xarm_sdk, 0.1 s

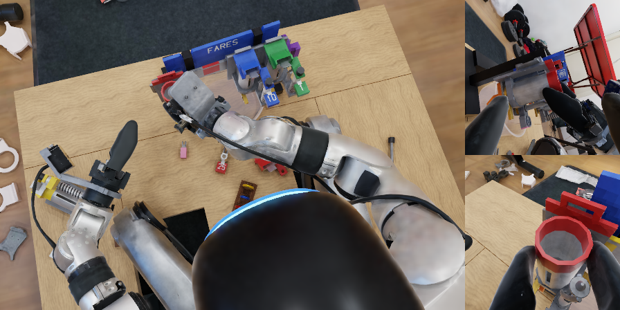R 380 32 341, 79 41 -46, 46 -89 1, 38. L 347 130 354, 70 -71 5, -30 -22 93, 84. Camera 118 34 942, 21 -9 -97, -38 -92 0
right.set_servo_cartesian([380.3, 31.7, 341.1, 179.1, -62.3, 28.5])
right.set_gripper_position(381)
left.set_servo_cartesian([346.5, 130.1, 353.7, 86.7, -21.6, 45.8])
left.set_gripper_position(835)

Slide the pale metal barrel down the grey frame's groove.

right.set_servo_cartesian([380.4, 31.9, 341.1, 179.0, -62.3, 28.5])
right.set_gripper_position(504)
left.set_servo_cartesian([345.7, 130.4, 352.9, 86.9, -21.7, 45.7])
left.set_gripper_position(846)
